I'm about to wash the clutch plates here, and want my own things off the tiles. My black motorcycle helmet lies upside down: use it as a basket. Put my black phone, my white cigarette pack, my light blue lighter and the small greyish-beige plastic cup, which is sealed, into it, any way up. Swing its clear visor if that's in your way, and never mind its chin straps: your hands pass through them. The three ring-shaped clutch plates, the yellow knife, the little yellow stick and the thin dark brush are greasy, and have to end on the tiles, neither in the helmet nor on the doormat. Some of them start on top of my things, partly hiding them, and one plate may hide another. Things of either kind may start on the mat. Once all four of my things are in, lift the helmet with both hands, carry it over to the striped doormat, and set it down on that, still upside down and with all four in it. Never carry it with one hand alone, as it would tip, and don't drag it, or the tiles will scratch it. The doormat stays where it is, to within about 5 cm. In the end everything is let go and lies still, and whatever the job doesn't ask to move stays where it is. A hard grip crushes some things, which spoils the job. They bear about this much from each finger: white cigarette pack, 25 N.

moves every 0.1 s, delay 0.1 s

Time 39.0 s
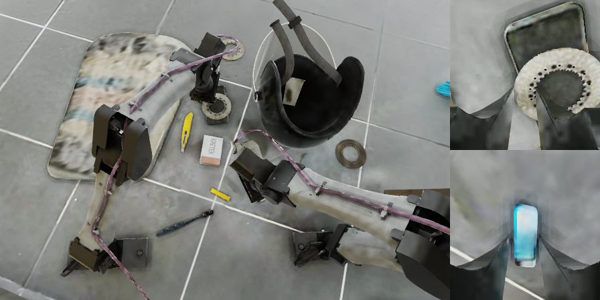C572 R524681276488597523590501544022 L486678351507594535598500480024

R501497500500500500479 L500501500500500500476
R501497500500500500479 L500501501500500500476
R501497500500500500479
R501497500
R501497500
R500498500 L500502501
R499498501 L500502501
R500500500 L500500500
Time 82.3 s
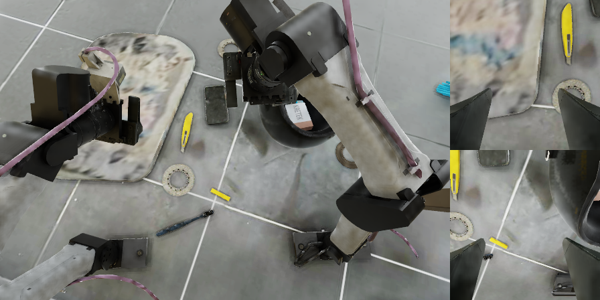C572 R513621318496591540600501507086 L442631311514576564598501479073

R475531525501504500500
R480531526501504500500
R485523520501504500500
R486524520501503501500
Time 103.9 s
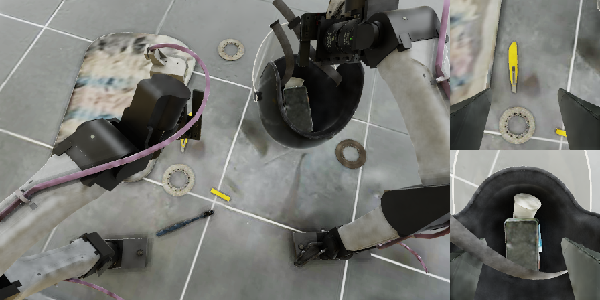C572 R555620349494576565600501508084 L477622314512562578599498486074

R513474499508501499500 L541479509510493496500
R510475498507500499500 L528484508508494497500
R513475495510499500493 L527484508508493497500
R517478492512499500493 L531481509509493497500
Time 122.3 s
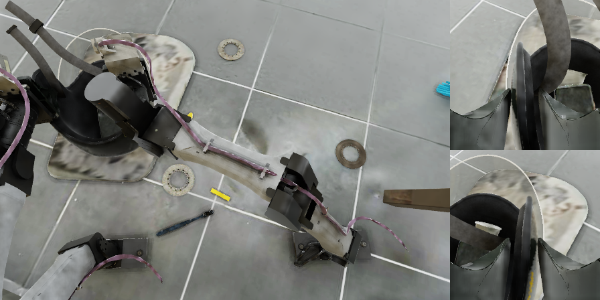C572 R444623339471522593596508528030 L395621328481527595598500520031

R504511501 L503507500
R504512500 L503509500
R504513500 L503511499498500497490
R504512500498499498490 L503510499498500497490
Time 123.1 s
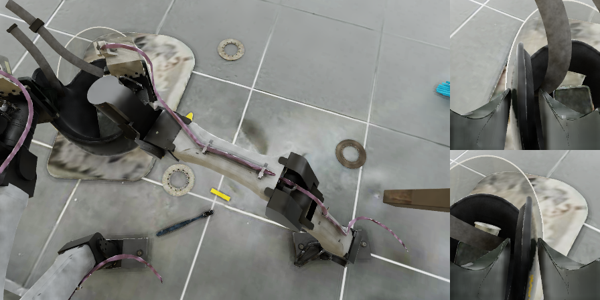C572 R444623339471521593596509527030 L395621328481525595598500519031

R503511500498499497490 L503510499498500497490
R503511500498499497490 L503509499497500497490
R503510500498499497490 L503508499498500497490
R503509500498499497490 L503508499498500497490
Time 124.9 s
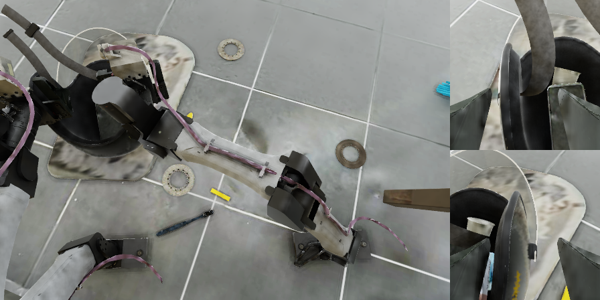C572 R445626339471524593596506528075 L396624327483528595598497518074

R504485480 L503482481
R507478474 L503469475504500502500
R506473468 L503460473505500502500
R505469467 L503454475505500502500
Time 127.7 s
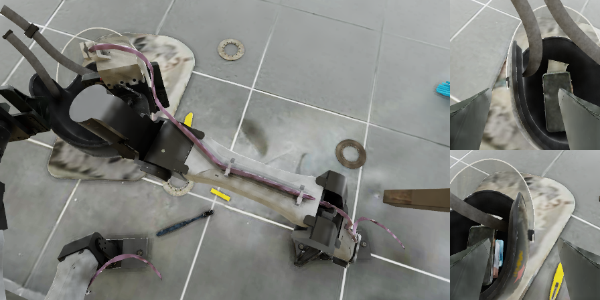C572 R450609325472523593596507527075 L399606312483526595598498519074

R500503500
R500502500
R500502500
R500502500
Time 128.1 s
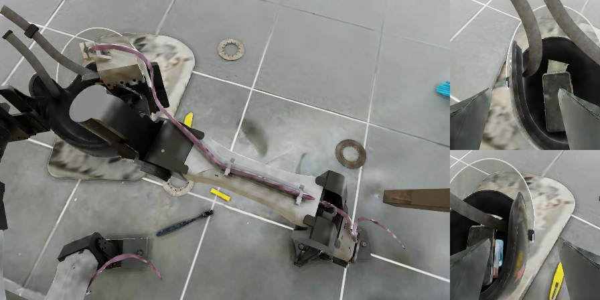C572 R450609325472523593596507527075 L399606312483526595598498519074

R500502500
R500502500
R500502500
R500502500
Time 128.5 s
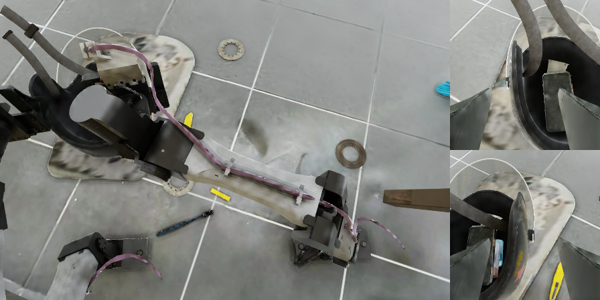C572 R450609325472523593596507527075 L399606312483526595598498519074

R500502500
R500502500
R500502500
R500502500
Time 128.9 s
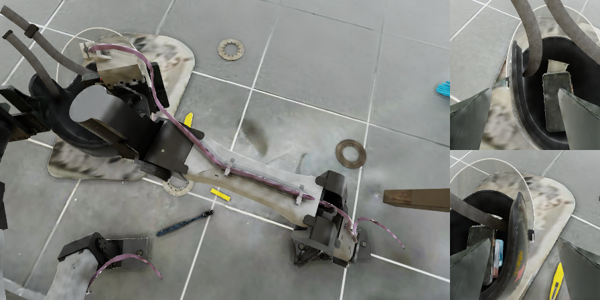C572 R450609325472523593596507527075 L399606312483526595598498519074

R500502500
R500502500
done
